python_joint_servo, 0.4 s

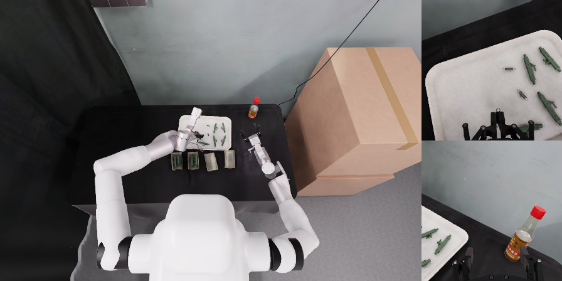R joints 12 35 -26 -80 15 -6 -1, 598 -234 118, 95 30 -10, 32 -88 35, 71. L joints -79 20 108 -70 -110 21 31, 598 46 62, 58 -21 -78, -34 -94 -1, 4. Camera -4 -22 1184, 45 -1 -90, 1 -100 1
right.servo_j([0.209, 0.618, -0.454, -1.401, 0.263, -0.108, -0.024])
right.gripper.move(0.071)
left.servo_j([-1.377, 0.354, 1.879, -1.225, -1.926, 0.371, 0.548])
left.gripper.move(0.004)

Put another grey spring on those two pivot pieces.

left.servo_j([-1.326, 0.451, 1.830, -1.506, -2.044, 0.212, 0.898])
left.gripper.move(0.000)
